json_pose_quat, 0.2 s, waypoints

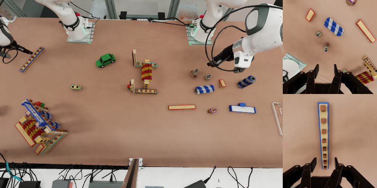R 211 -856 69, -26 9 -96, -44 -90 3, 57. L 397 439 249, -24 -22 -95, 70 -71 -1, 50. Camera 839 24 935, -32 0 -95, -1 100 0
{"right": {"position": [0.211, -0.856, 0.069], "rotation": [0.017, -0.965, 0.224, 0.137], "gripper": 0.057}, "left": {"position": [0.397, 0.439, 0.249], "rotation": [0.055, 0.913, 0.374, -0.153], "gripper": 0.050}}

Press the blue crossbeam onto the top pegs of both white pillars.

{"right": {"position": [0.206, -0.849, 0.057], "rotation": [0.028, -0.965, 0.226, 0.130]}, "left": {"rotation": [0.055, 0.913, 0.373, -0.154], "gripper": 0.051}}
